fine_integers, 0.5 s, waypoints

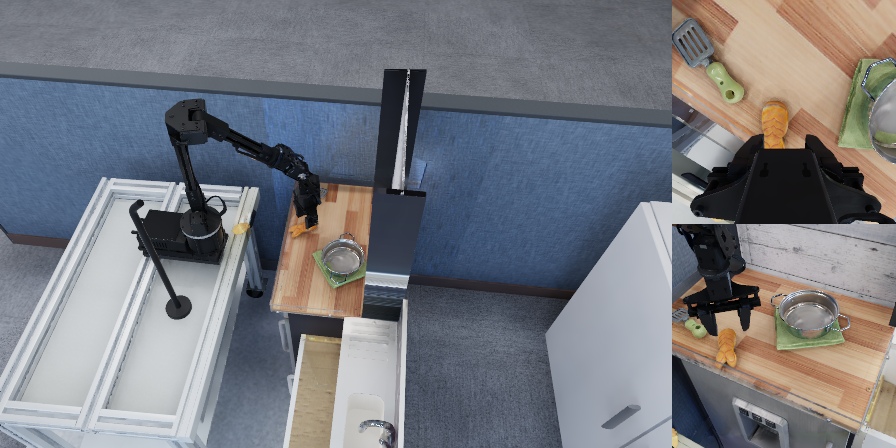R 233 77 62, 0 1 -100, 64 -77 0, 37. Camera 404 -693 1028, -8 62 -78, 99 13 0
23271,7732,6192,-29521,-10622,-55,3725

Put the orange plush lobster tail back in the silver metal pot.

22479,8424,5095,-29591,-10624,117,3880
